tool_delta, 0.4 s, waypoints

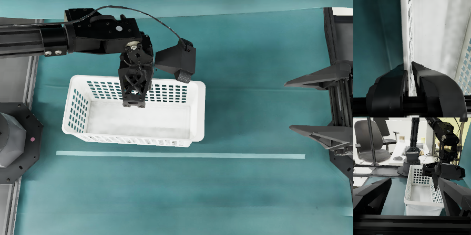R 194 485 163, -100 -6 1, 1 -2 100, 67. L -89 682 274, -1 100 -7, -6 -7 -100, 2. Camera 818, -1 96 28, 100 1 0

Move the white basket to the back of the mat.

R501500500500500500500 L583397501500499503498
